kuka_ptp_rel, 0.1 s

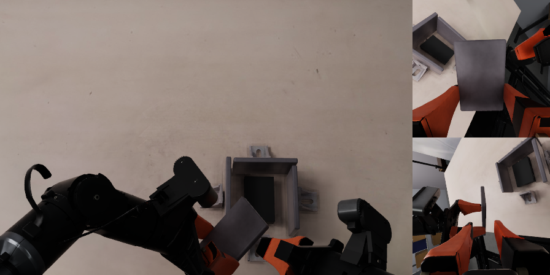R joints 43 50 -35 21 33 51, 162 -88 232, 41 64 -65, -20 -63 -75, 35. L joints -37 87 -54 -54 54 48, 180 -9 176, -12 -70 -71, -74 -42 53, 69. Camera 60 5 899, 37 0 -93, -1 -100 0

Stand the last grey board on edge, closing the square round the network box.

R: PTP_REL {A1 0.36, A2 1.69, A3 0.82, A4 1.86, A5 -2.38, A6 -1.85}
R: GRIP(35.4)
L: GRIP(28.1)
